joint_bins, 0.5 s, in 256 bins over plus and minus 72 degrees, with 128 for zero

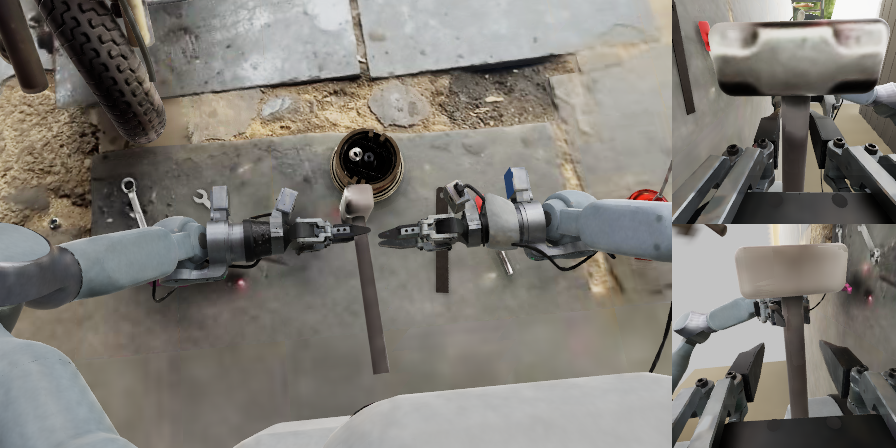R joints -7 46 -92 68 122 -22 -66, 338 -45 239, 0 100 -7, -1 -7 -100, 52. L joints 4 -54 99 -67 -131 18 63, 356 -10 232, 0 -100 -9, -1 -9 100, 24. Camera 110 57 1192, 26 -3 -96, -10 -99 0

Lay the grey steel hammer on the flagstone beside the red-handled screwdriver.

127 131 129 129 130 130 132 105 128 128 128 128 128 128 128 0
